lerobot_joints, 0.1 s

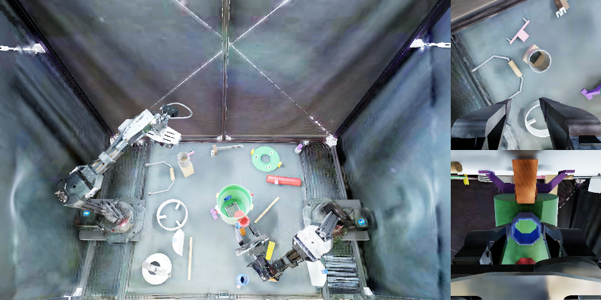R joints 37 39 22 -80 96 153, -36 -75 85, 90 44 1, -44 90 0, 42. L joints 46 -7 -7 0 98 -24, 235 235 317, 8 -7 -99, -38 -93 4, 31. Camera -248 10 1228, 45 -1 -89, 0 -100 1
{"right_j1.pos": 37.3, "right_j2.pos": 39.2, "right_j3.pos": 22.4, "right_j4.pos": -79.9, "right_j5.pos": 96.2, "right_j6.pos": 152.9, "right_grip.pos": 67, "left_j1.pos": 45.7, "left_j2.pos": -6.5, "left_j3.pos": -7.5, "left_j4.pos": -0.1, "left_j5.pos": 97.6, "left_j6.pos": -23.6, "left_grip.pos": 49}

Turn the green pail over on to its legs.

{"right_j1.pos": 37.4, "right_j2.pos": 39.2, "right_j3.pos": 22.4, "right_j4.pos": -79.8, "right_j5.pos": 96.2, "right_j6.pos": 153.0, "right_grip.pos": 0, "left_j1.pos": 45.7, "left_j2.pos": -6.5, "left_j3.pos": -7.5, "left_j4.pos": -0.1, "left_j5.pos": 97.6, "left_j6.pos": -23.6, "left_grip.pos": 49}
